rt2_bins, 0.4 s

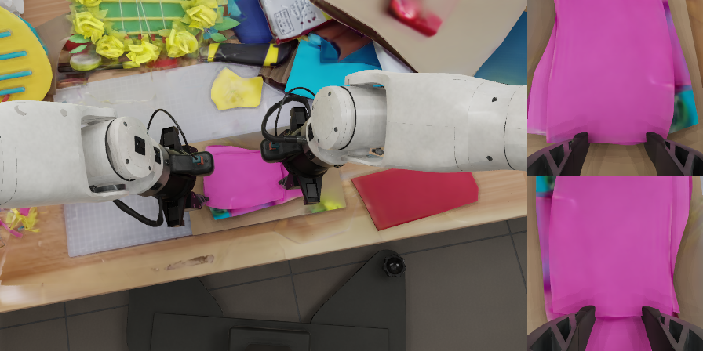R 353 -32 27, -5 36 -93, 99 13 0, 35. L 331 104 29, 3 -37 -93, -100 -9 0, 40. Camera 142 -3 893, 23 1 -97, 0 -100 -1

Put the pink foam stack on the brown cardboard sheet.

0 128 126 127 128 128 128 147 129 126 128 128 128 128 133
